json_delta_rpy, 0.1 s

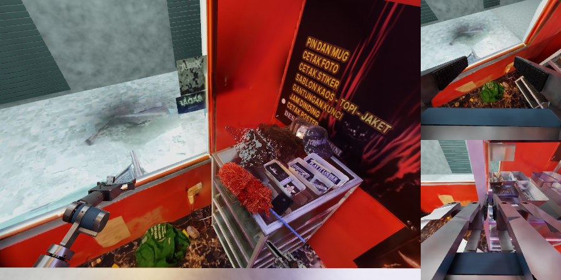R 342 -249 118, 81 41 -41, 45 -89 0, 8. L 579 403 255, 75 2 -66, 1 -100 -2, 92. Base. Camera 50 -2 1038, 71 1 -70, 0 -100 -1

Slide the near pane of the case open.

{"right": {"position": {"x": 1.4, "y": -3.3, "z": 0.4}, "grip": 0.00}}
